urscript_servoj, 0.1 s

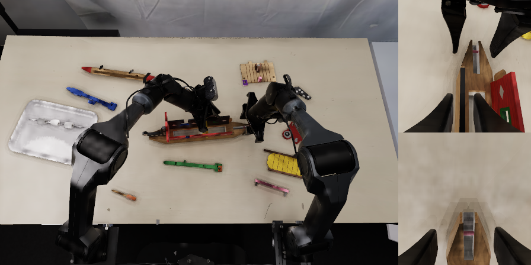R joints 10 117 -74 21 55 83, 359 -171 47, -2 26 -97, -99 -10 0, 51. L joints -28 130 -96 -56 55 84, 375 -71 90, -7 -72 -69, -98 -8 19, 16. Camera 7 2 933, 34 -2 -94, 0 -100 2
servoj([0.1730, 2.0401, -1.2951, 0.3689, 0.9537, 1.4432]) # right
rq_move(122) # right
servoj([-0.4888, 2.2654, -1.6701, -0.9705, 0.9570, 1.4618]) # left
rq_move(214) # left

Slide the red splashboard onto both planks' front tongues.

servoj([0.1057, 1.9710, -1.3208, 0.3039, 0.9991, 1.5008]) # right
rq_move(101) # right
servoj([-0.5143, 2.1612, -1.6299, -0.8631, 0.9421, 1.4215]) # left
rq_move(212) # left
